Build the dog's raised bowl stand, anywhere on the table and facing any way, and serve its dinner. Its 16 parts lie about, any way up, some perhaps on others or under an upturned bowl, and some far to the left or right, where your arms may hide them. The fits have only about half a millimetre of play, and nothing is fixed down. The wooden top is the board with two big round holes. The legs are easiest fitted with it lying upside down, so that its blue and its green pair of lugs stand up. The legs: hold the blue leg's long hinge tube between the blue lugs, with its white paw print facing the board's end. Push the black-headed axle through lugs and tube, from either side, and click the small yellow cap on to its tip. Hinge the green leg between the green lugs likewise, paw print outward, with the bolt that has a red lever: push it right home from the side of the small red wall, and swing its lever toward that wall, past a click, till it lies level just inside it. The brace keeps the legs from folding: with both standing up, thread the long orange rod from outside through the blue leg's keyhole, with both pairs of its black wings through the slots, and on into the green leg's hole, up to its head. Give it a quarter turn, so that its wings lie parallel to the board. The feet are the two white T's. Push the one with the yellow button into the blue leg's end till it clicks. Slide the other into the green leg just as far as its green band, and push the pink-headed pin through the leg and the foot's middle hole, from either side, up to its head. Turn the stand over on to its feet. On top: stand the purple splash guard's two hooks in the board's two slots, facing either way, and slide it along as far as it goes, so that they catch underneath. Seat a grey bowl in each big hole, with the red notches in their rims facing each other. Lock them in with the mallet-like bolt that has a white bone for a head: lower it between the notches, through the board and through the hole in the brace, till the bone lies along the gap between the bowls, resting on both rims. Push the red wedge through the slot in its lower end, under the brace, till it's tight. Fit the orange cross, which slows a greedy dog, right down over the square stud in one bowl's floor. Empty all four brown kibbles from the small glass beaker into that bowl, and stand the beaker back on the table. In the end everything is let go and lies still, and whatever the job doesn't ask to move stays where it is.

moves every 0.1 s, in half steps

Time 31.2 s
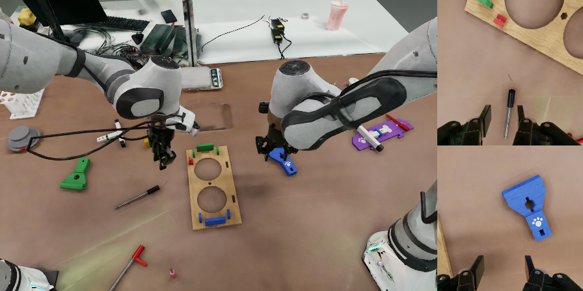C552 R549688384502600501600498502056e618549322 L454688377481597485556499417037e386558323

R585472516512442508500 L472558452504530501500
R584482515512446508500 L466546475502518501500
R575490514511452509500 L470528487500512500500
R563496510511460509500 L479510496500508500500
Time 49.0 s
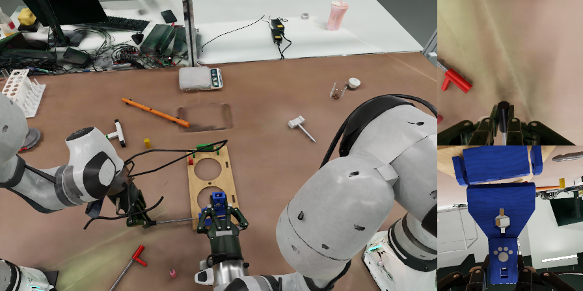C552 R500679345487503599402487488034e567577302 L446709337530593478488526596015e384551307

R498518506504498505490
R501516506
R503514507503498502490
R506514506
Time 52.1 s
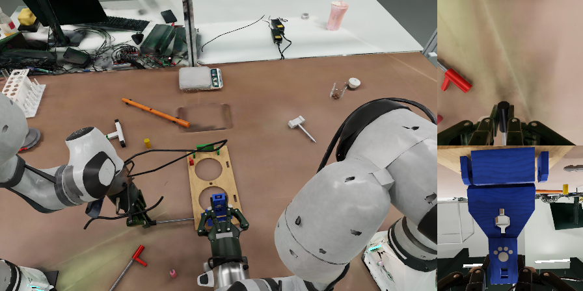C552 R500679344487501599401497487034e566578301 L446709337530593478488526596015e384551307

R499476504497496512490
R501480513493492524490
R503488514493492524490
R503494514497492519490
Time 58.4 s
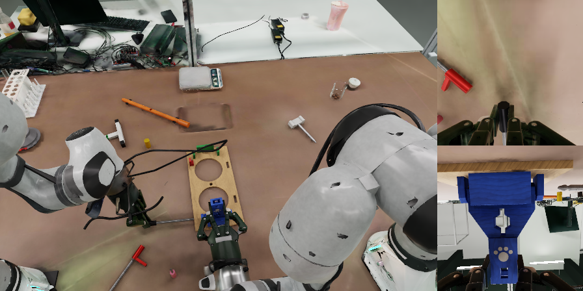C552 R499685343483502599401499483034e563581302 L446709337530593478488526596015e384551307

R506500502
R506502502
R506502502
R504502501
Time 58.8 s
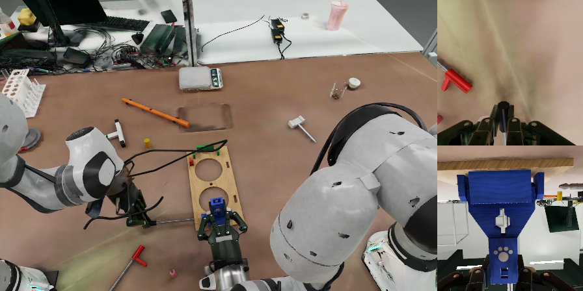C552 R499685343483502599401499483034e563581302 L446709337530593478488526596015e384551307

R504504501
R503504499
R503504499
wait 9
L506500499
L511498495502496501490
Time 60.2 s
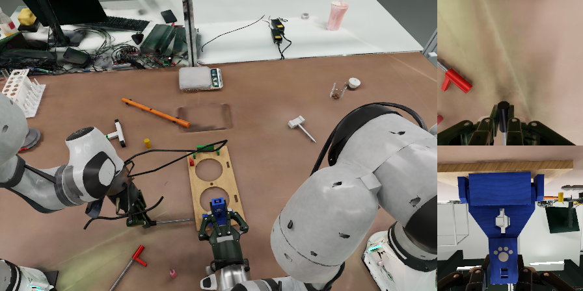C552 R500685343483502599401499483035e564581302 L446709337530593478488526596015e384551307

L516498494
L520498492502492501490
L517498497502490501490
L521498497502488501490
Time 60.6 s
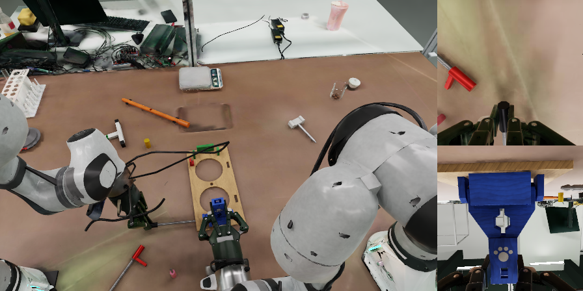C552 R500685343483502599401499483035e564581302 L447709335530593478488527596015e384551307

L523498498502488501490
L522500500502490501490
L526500498502490501490
L528498497502488501490
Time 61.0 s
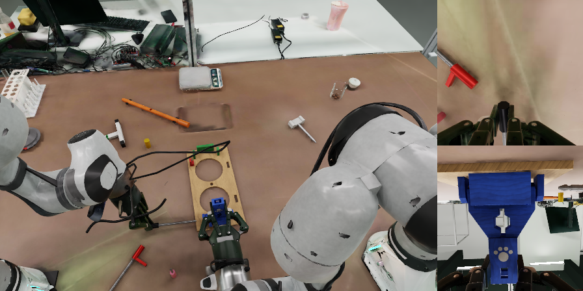C552 R500685343483502599401499483035e564581302 L448708335530593478486527595015e384551307

L528500497503488499490
L524500499503490499490
L521500502503492499490
L517500504502494501490
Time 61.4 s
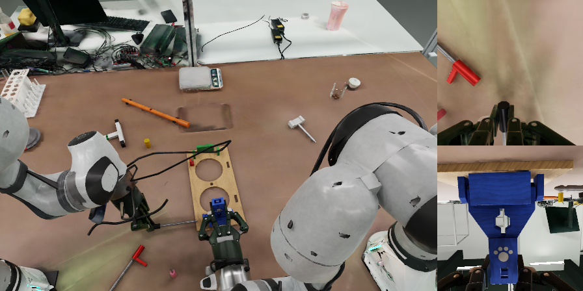C552 R500685343483502599401499483035e564581302 L449708334530593479484526595015e385551306

L517500504502494501490
L517500504502494501490
L517500504
L512502503
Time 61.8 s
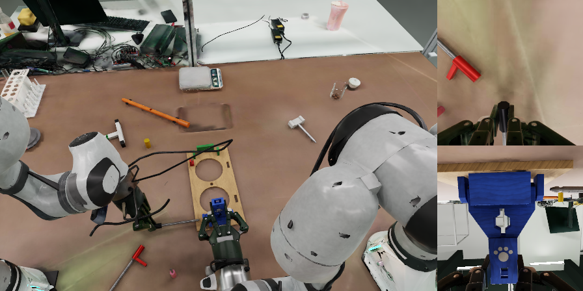C552 R500685343483502599401499483035e564581302 L450708334530593481482525595015e385551306

L508504503
L502506504
L501506503
L499506502
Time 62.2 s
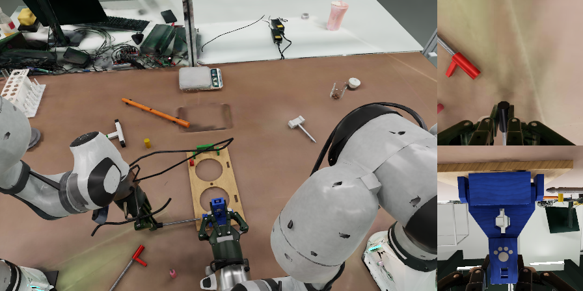C552 R500685343483502599401499483035e564581302 L451708334530593481481525595015e385551306

L500504500
hold
hold
hold
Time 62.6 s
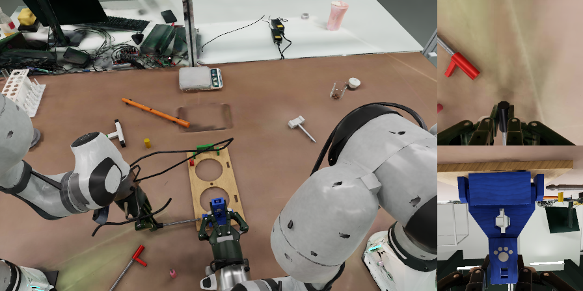C552 R500685343483502599401499483035e564581302 L451708334530593481481526595015e386552307

hold
L502500501
L504500501
L507500500
L509500501
L511500502
L511500502
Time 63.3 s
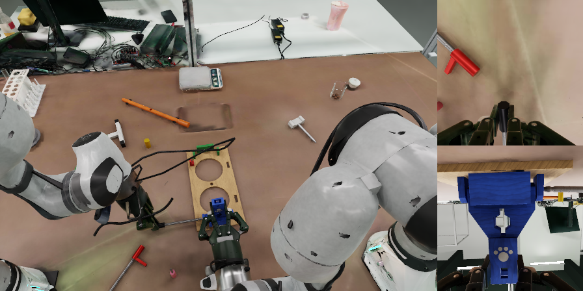C552 R500685343483502599401499483035e564581302 L453708335531593481482525595015e386552307

L511502502
L511502502
L511502502
L511502502
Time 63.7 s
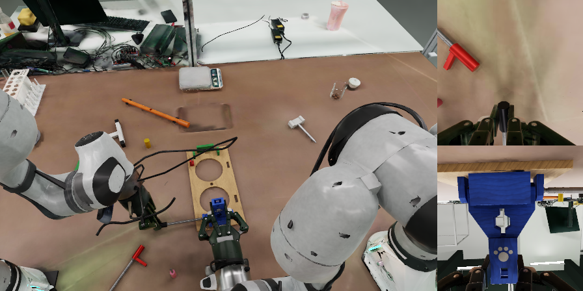C552 R500685343483502599401499483035e564581302 L454708335531593481482525595015e386552308

L511502502
L511502502
L506504502
L502504501
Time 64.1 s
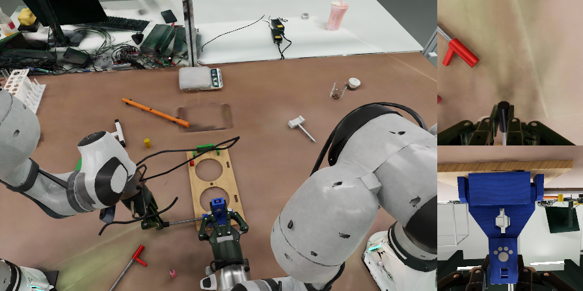C552 R500685343483502599401499483035e564581302 L456708335531593481482525595015e387552309

hold
hold
L493502500
L487502498
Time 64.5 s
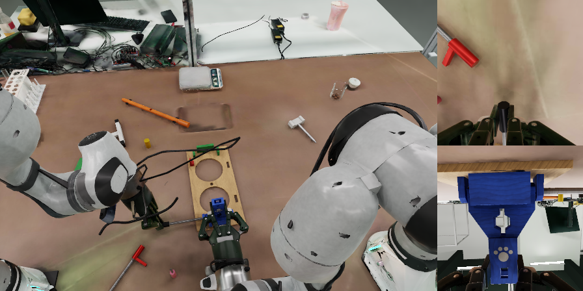C552 R500685343483502599401499483035e564581302 L456708335531593481482525595015e387552309

L481502497
L474502495
L472502496
L467502495
L461502493
L461500493
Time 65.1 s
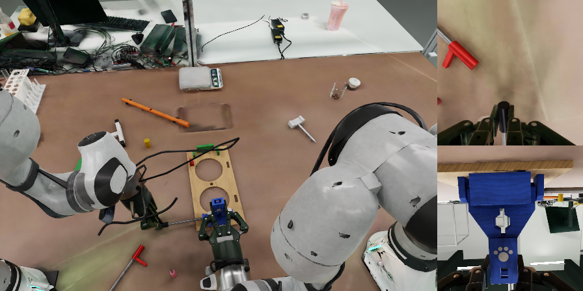C552 R500685343483502599401499483035e564581302 L455709335531593481482525595015e387552309

L466498494
L469496496
L469496496
L469496496
L471496497
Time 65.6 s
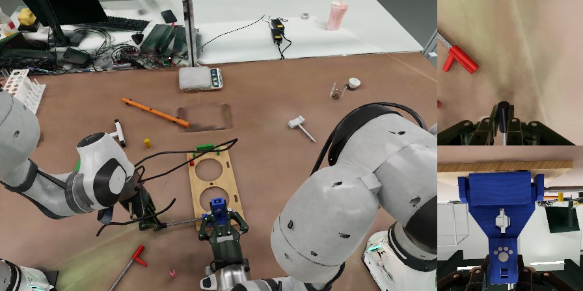C552 R500685343483502599401499483035e564581302 L454709335530593481481526595015e387552309

L475494498
L486490500
L497486498
L505488496
